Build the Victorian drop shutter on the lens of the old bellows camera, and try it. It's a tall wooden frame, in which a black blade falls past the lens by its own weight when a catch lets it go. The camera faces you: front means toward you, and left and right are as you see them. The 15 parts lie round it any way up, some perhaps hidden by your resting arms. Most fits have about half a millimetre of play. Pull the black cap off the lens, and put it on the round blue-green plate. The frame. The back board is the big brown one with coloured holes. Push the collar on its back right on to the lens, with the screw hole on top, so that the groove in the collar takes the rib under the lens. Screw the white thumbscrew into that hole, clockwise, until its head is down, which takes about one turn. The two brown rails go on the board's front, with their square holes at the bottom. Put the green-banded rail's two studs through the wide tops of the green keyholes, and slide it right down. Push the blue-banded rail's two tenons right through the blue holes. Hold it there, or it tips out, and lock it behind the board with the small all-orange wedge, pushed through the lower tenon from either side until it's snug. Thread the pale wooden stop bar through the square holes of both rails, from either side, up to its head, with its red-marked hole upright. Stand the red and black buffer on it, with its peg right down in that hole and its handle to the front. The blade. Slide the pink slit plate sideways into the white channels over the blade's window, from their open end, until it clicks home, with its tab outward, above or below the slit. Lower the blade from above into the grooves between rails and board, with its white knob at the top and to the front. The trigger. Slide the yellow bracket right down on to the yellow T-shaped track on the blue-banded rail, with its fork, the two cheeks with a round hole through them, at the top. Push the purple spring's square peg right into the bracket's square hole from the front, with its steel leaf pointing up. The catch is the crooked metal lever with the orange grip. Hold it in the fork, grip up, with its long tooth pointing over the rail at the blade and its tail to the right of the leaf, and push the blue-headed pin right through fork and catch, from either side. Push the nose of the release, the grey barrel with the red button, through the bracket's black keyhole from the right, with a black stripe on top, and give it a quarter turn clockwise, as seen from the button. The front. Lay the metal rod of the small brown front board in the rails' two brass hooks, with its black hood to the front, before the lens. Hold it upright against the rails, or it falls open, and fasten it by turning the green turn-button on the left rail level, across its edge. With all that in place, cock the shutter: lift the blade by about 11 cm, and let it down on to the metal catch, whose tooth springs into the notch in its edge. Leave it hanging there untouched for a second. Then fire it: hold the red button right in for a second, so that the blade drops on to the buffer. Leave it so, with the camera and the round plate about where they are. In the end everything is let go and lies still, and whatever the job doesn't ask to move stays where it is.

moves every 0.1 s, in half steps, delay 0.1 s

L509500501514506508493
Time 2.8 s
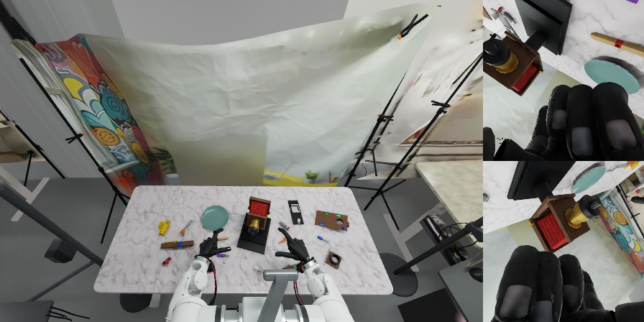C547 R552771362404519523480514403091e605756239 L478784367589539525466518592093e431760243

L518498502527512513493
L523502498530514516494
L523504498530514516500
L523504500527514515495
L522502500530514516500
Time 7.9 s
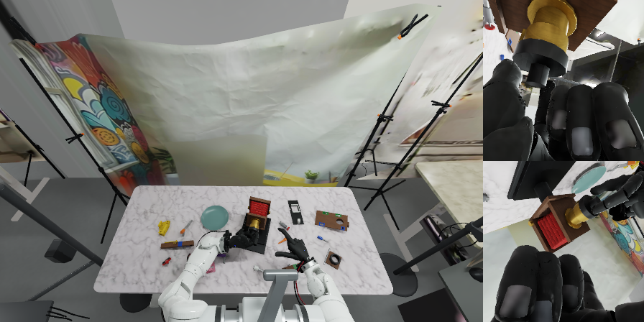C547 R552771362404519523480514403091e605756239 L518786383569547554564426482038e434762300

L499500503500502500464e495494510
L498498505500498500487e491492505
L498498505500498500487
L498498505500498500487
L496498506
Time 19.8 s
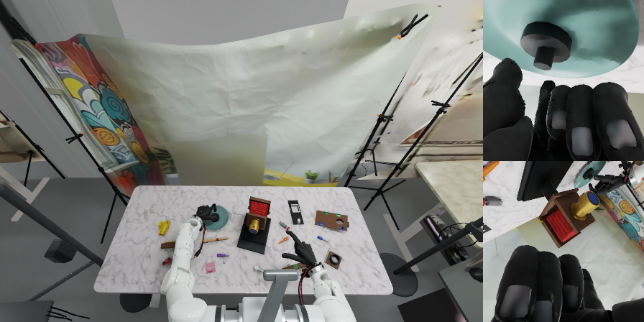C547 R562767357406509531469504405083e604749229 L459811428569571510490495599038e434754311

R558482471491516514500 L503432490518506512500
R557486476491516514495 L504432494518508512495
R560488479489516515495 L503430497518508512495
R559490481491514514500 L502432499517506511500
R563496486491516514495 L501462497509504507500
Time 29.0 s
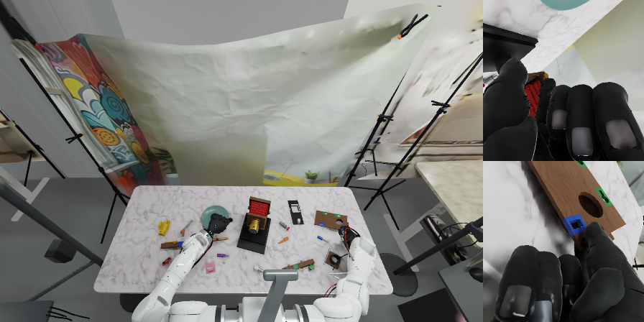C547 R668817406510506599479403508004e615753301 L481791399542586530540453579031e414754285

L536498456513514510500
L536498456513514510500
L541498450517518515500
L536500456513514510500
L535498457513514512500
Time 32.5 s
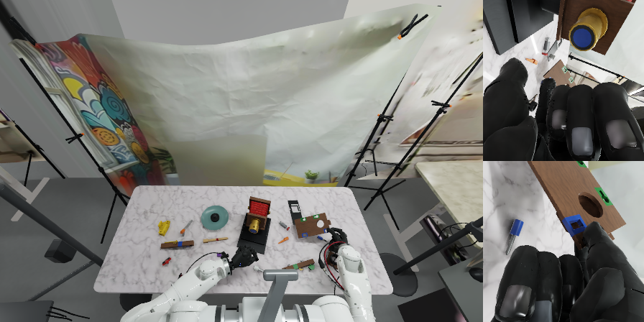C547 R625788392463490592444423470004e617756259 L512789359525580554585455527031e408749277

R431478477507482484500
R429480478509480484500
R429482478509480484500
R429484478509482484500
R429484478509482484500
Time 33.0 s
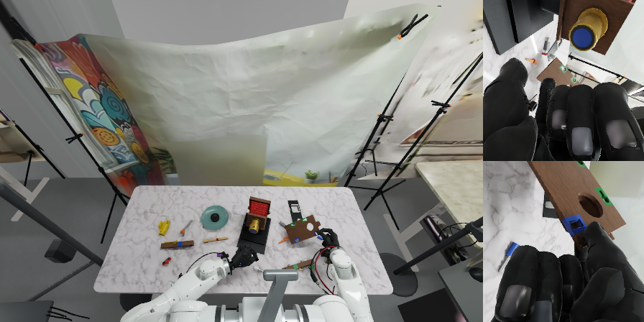C547 R609783386448490585439435455004e619753252 L512789359525580554585455527031e408749277

R429484476507482484500
R429486476507482484500
R427488477509480484500
R427490477509480484500e500494489
R429490478507482484500e499496492
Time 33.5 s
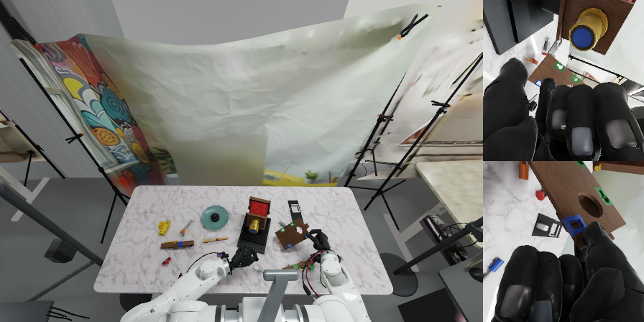C547 R591779381433494574439449440004e620750248 L512789359525580554585455527031e408749277

R427490477508482486500
R427492477509482486500
R454496486503490492500
R454498486503488492500
R442494484507484484500
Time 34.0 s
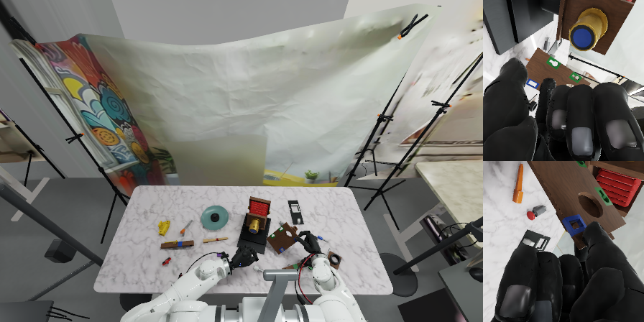C547 R577777376424498565441459430004e621749248 L512789359525580554585455527031e408749277

R427492479509482484500
R426492481509482486500
R424494482507482484500
R427494483507482484500
R425492484509482486500
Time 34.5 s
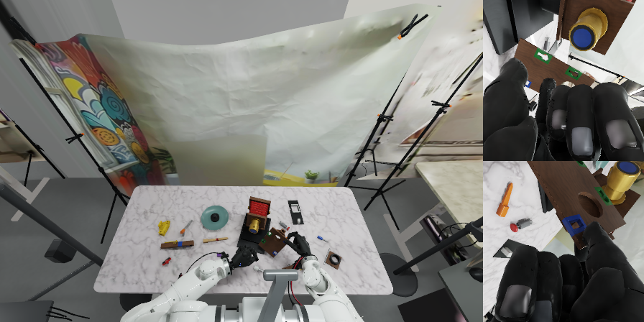C547 R558776372415506552448473419004e623749252 L512789359525580554585455527031e408749277

R426496486509482484500
R426496486507482484500
R425498490507480484500
R424500493507480484500
R427502494507482484500e481526535
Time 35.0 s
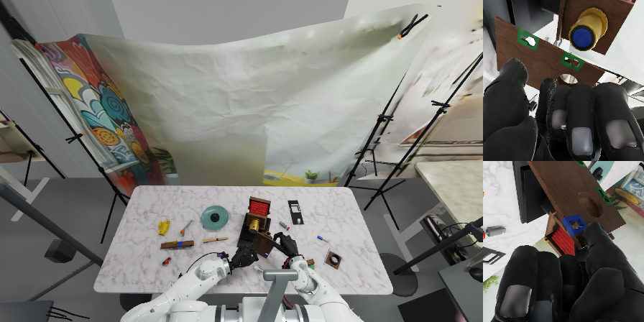C547 R540774369409516538460487409004e622752260 L512789359525580554585455527031e408749277

R432504496508484486500e479526534
R442504501506486487500
R453504501504488488500
R462502502505490492500
R472504500504492494500
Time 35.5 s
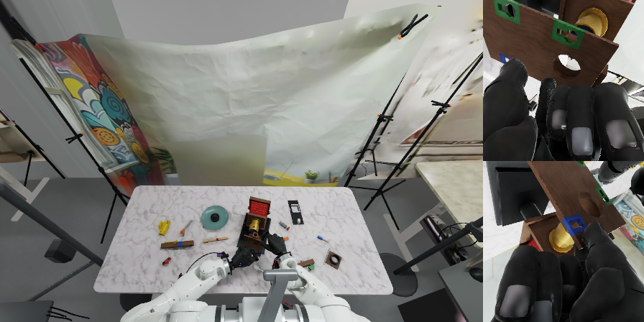C547 R526774369407524529470497405004e619757269 L512789359525580554585455527031e408749277

R486504508500494496500
R497502514500496496500
R501500519
R502504516501498497500
R501504514
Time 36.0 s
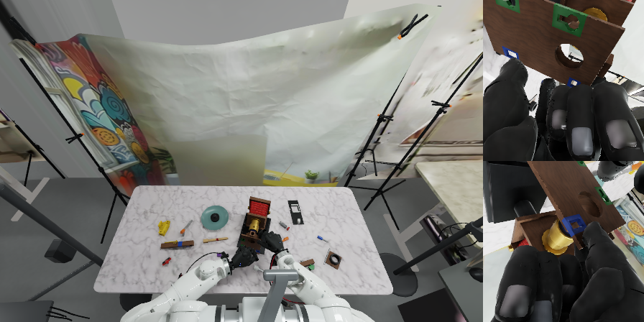C547 R525775372407526526473499404004e618757273 L512789359525580554585455527031e408749277

R501502514501498497500
R501502513
R501502508
hold
hold
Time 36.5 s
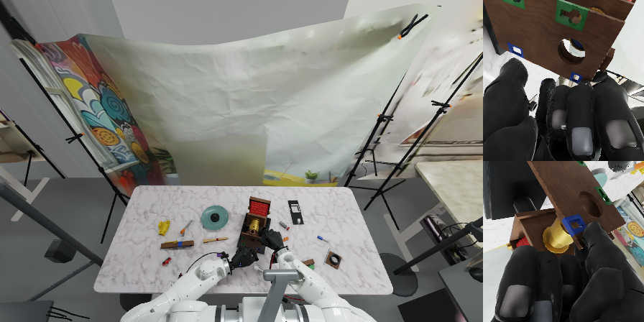C547 R525775374407527525474500403004e618758275 L512789359525580554585455527031e408749277

hold
R501500504
R503500507
R502500512
R503500514501502502500
R504500509
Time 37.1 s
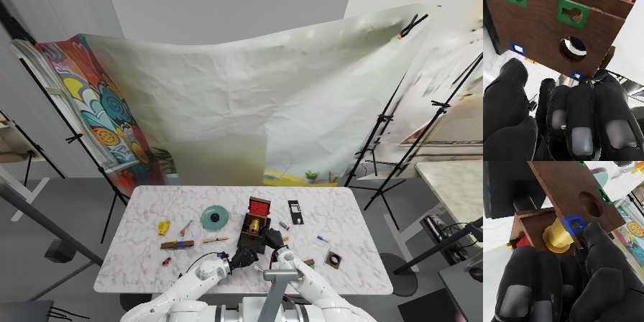C547 R525775376407527525474499404004e617758275 L512789359525580554585455527031e408749277

R503500507
R503500507
R503498507
R503500507
R503500507
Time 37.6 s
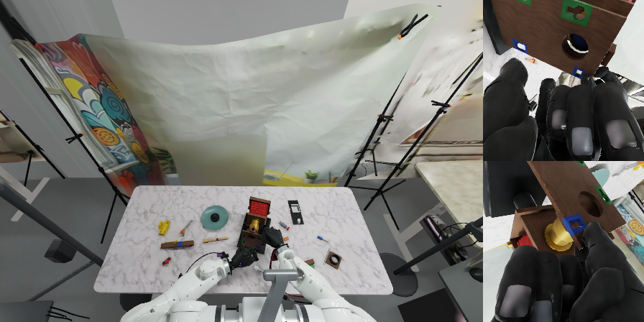C547 R526775377407526526473500404004e617758276 L512789359525580554585455527031e408749277

R504500511
R505500518
R503500514
R500500500
R500500500
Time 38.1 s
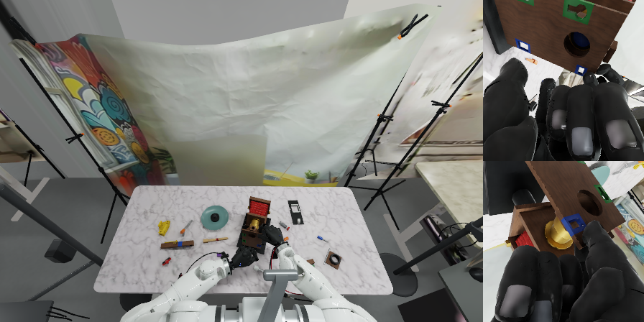C547 R526774379407526525474500404003e616758277 L512789359525580554585455527031e408749277

hold
hold
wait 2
R499502498501500502500
R498502494502502506500
R499502498
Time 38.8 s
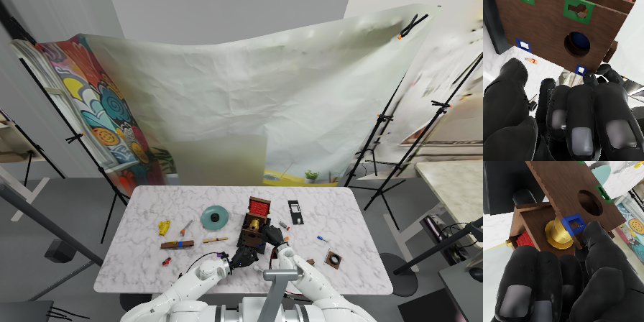C547 R526775379407525527473500404003e616759277 L512789359525580554585455527031e408749277

R501502502
R502500506
R503500507
R506500515
R500500500
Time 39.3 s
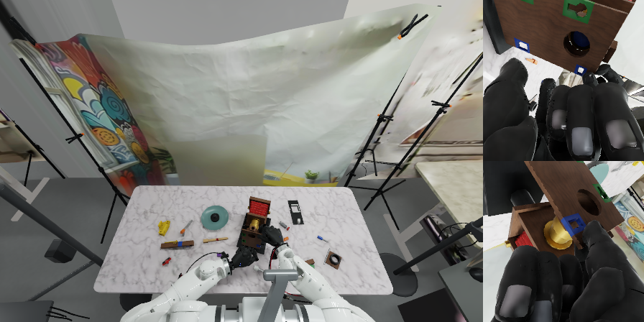C547 R525774379406524526473500404003e616759276 L512789359525580554585455527031e408749277

R500500500500500500500
hold
hold
hold
hold
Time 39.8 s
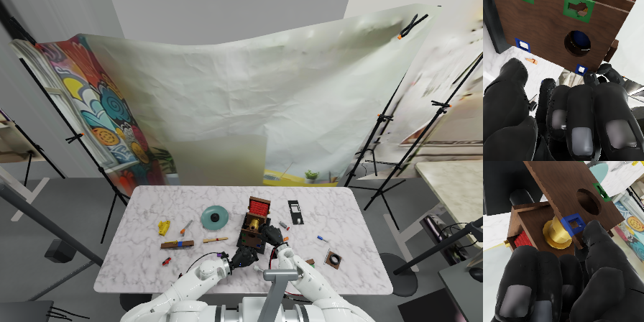C547 R525774379406524526473500404003e616759276 L512789359525580554585455527031e408749277

R501502497501502502500
R502504495504504505500
R501504497
R503504503
R502500506
R503500507
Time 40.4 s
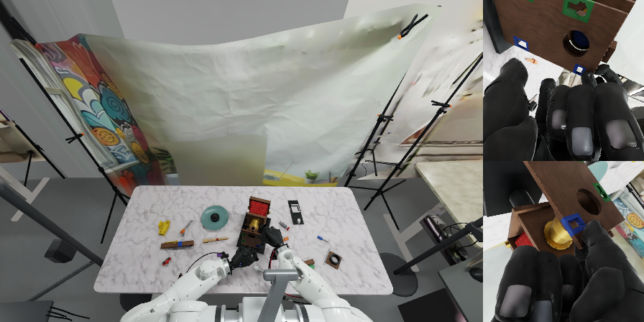C547 R525775379406521527472501404003e615760275 L512789359525580554585455527031e408749277

R506500515
R508500521
R509502518
R500500500500500500500
R500500500
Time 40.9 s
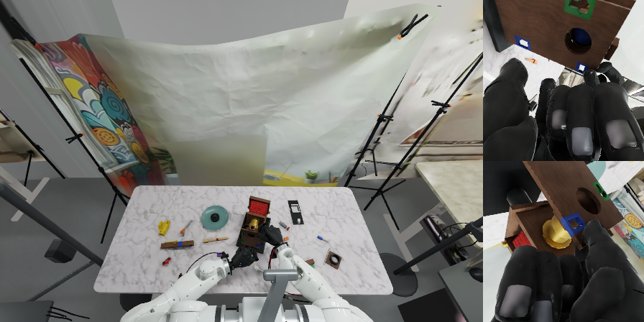C547 R525774380406520526474500404003e615760276 L512789359525580554585455527031e408749277

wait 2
R502500499503502501500
R502502495503506503500
R503502497
R503500501
R502500506
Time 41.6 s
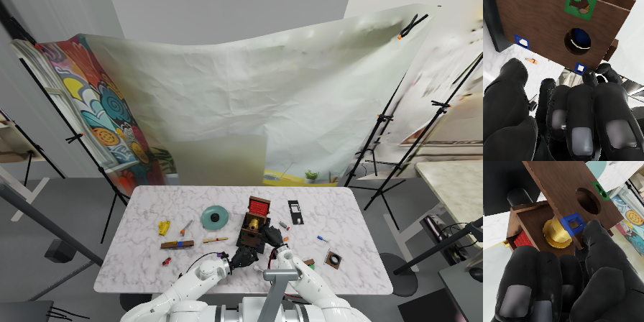C547 R525775380406519528471501404003e614760275 L512789359525580554585455527031e408749277

R503500507
R506500515
R507500519
R505500513
R504500511
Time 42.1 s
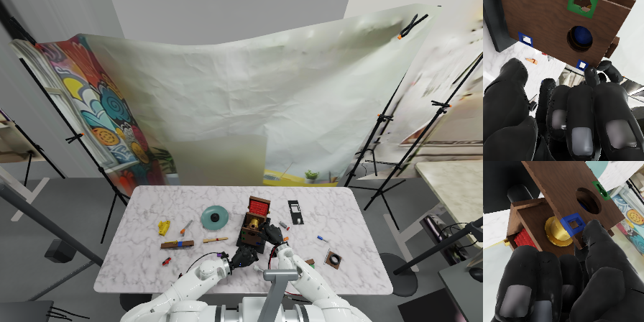C547 R526775382406519528471501404003e614760277 L512789359525580554585455527031e408749277

R506500515
R506500515
R507500512
R506500510
R506500510
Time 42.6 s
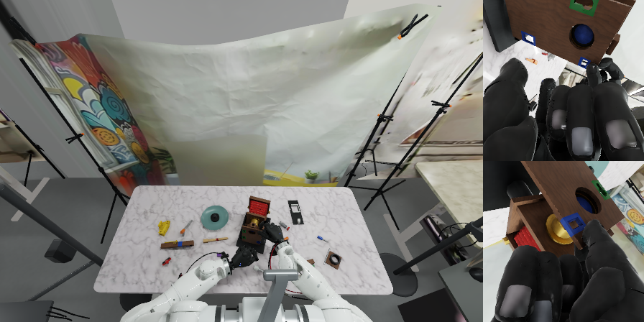C547 R526774384406519528472501404003e613761278 L512789359525580554585455527031e408749277

R507500512
R506502510
R506502510
R505502507
R504502505
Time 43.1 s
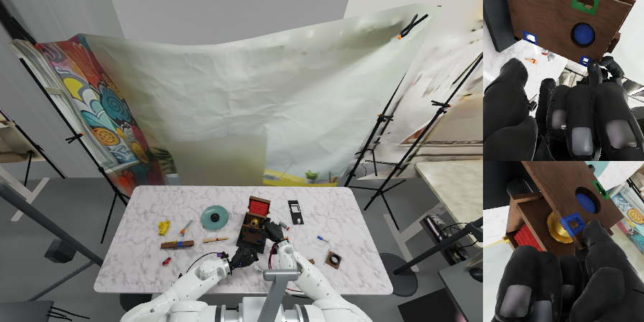C547 R526774386406519528472501404002e613761279 L512789359525580554585455527031e408749277

R504502505
R504502505
R504502505
R506502504
R506502504
R504502505
R504502505499500498528
R506502504499500498528
R506500504500502500514
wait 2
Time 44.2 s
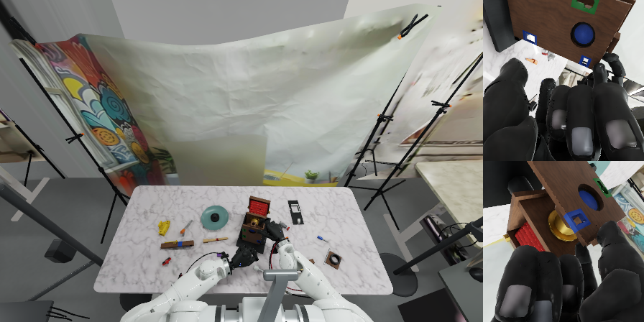C547 R527774386406519528472502404025e614760278 L512789359525580554585455527031e408749277

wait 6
R520484486 L504510499487494494500
R543470473 L507520495475486490500
R531474480 L506516498483490494500
R534480487 L503510497487494494500
R554482483 L504512499482492492500
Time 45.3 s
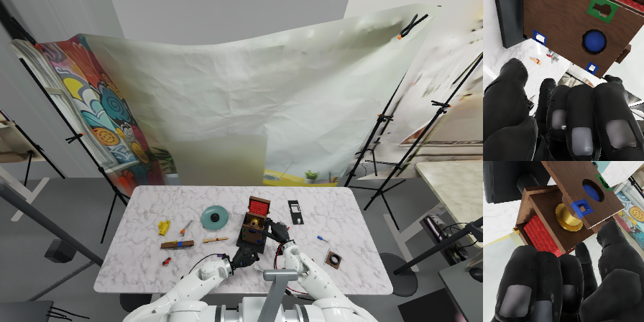C547 R534770382406519528471500404025e620755274 L513792358527585544581455538031e410751276

R568480487 L505516496480490493500
R565486492 L506516498480488493500
R568492497 L505518496478490493500
R570496499 L505516496480490493500
R545500500 L506520498476486492500
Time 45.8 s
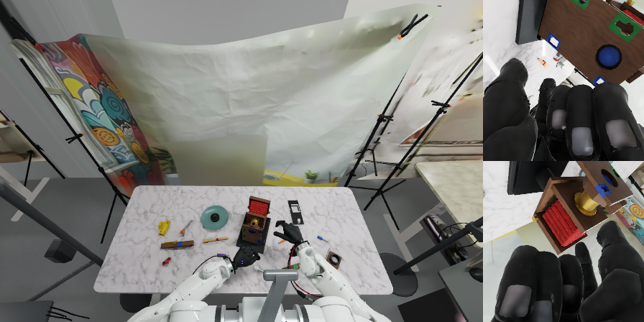C547 R552768380406518528471501404025e629746268 L514796357530591530573458553031e412754275

R515502501 L507524495470486490500
L507524495470486488505
L505524496470484488505
L507524495470484488500
L507524495470484488500
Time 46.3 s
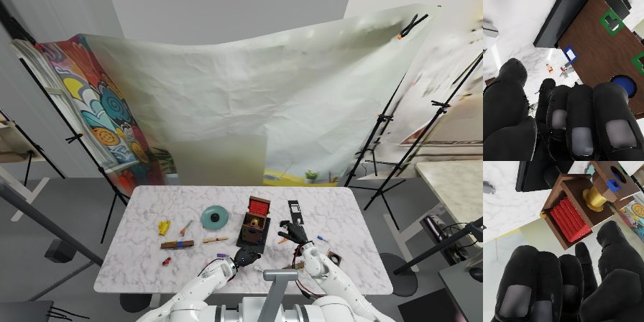C547 R554768381406519529471501404025e631743267 L516802356537593509561469573032e417758273

L507524495470484488500
L507524495470486488500
L507524495470486490500
L506524498470484490500
L507524497468484489500
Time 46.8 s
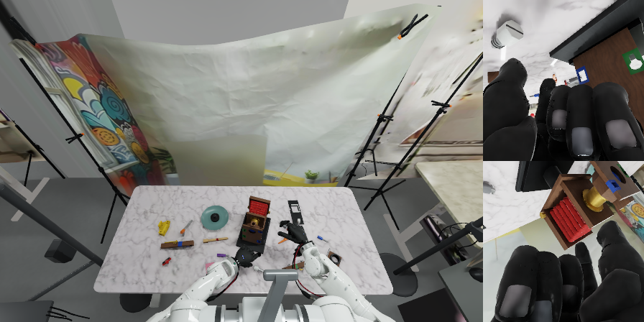C547 R554768381406519529471501404025e631743267 L518807354547588489547485587032e421761271

L506524498470486490500
L502516499483490494500
L500514500492494497500
L504516499495496498500
L504516499495496498500
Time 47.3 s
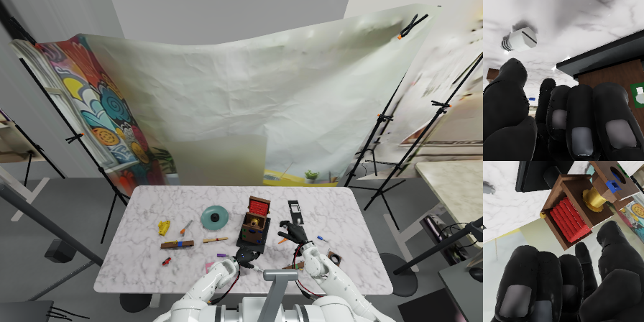C547 R554768381406519529471501404025e631743267 L519812354553583480540496592032e425764270

L506514498493498498500
L505516496493498498500
L506512498
L504506499
hold
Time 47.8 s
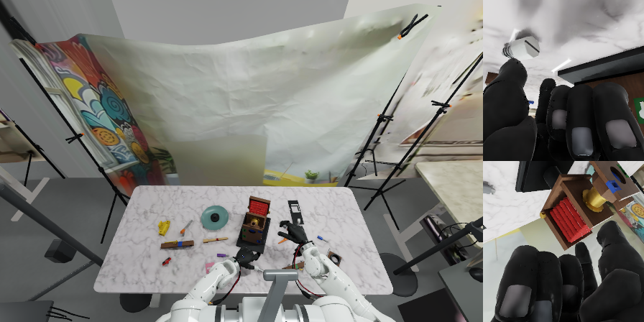C547 R554768381406519529471501404025e631743267 L520815354554581478539500592032e427765270

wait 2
L510516494499500498500
L516528487499500496500
L515532483
L506530489
L504524494497502499500
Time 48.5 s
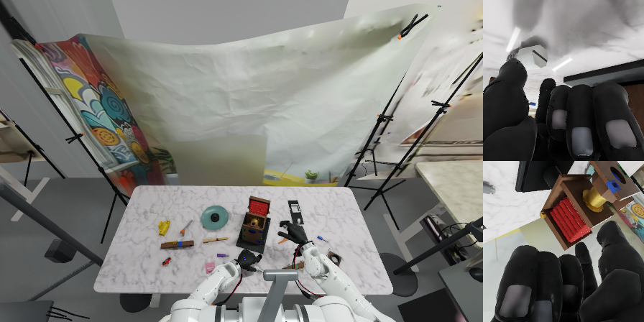C547 R554768381406519529471501404025e631743267 L523820352555580478538499592032e429766270

L502522495
L501516497
L501514497
L502512499
L502514499
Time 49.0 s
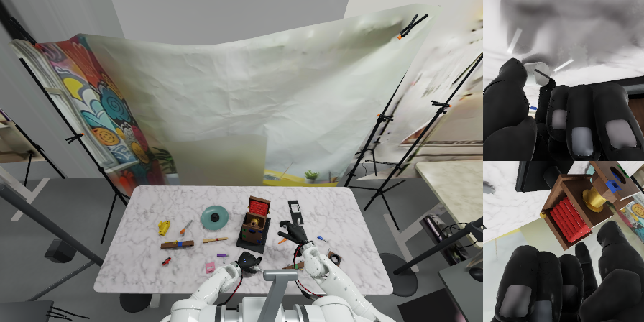C547 R554768381406519529471501404025e631743267 L523824351556580476539500592032e430766270

L502512499
L500508500499502498467
L500502500499502498467
L498502501500500500483
L498502501501498502483
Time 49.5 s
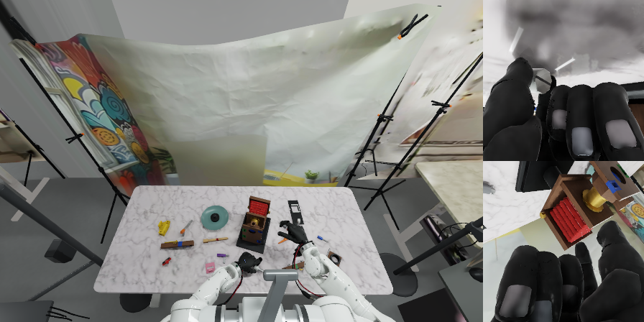C547 R554768381406519529471501404025e631743267 L523825351556579476540500592022e431767271

L498502501501498502483
L497502499
L499502498
L499502498
L499504498
L499504498
L499502498
L499502496
L499502498
hold
L499502498
L499502498
L499502498
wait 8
L499472498499502503490
L499440498498504507490
